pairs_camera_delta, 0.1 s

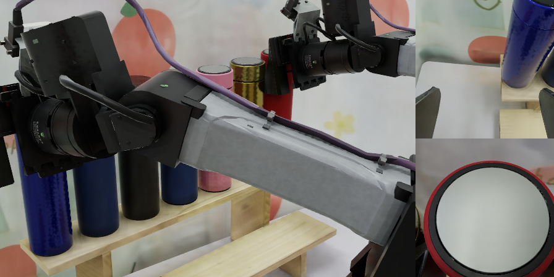R 128 -107 1069, -63 -3 78, 76 -26 60, 64. L -209 19 663, -62 -3 78, 76 -24 60, 84. Camera 631, 0 -93 -36

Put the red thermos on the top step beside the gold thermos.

R: rotation rx=-0.1 ry=+0.0 rz=+0.2 grip=+13 | L: position x=+0 y=+0 z=+0 rotation rx=+0.0 ry=+0.0 rz=+0.1 grip=+1
